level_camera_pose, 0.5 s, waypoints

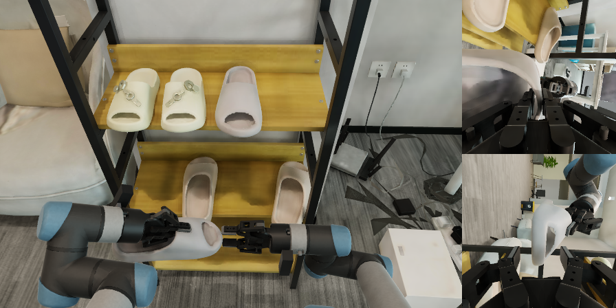R -17 787 459, -100 0 4, 0 -100 -5, 56. L -125 726 444, 80 54 25, 52 -84 16, 10. Camera 1401, -1 72 69, 100 1 0
R496697365400500504500400495056 L469682361580554525552416516010

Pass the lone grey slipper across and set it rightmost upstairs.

R486697365400500505500400498056 L469681361581554525551416515000
